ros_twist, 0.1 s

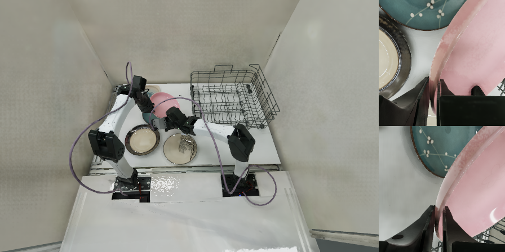R 334 93 162, 53 59 -61, 72 8 69, 7. L 369 192 210, 43 -11 -90, 40 -86 30, 8. Camera -182 2 952, 51 -3 -86, -3 -100 2

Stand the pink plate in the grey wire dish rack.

right_twist: {linear: {x: 0.000, y: 0.000, z: 0.000}, angular: {x: 0.00, y: 0.00, z: 0.00}}
right_gripper: {position: 0.000}
left_twist: {linear: {x: 0.000, y: 0.000, z: 0.000}, angular: {x: 0.00, y: 0.00, z: 0.00}}
left_gripper: {position: 0.031}
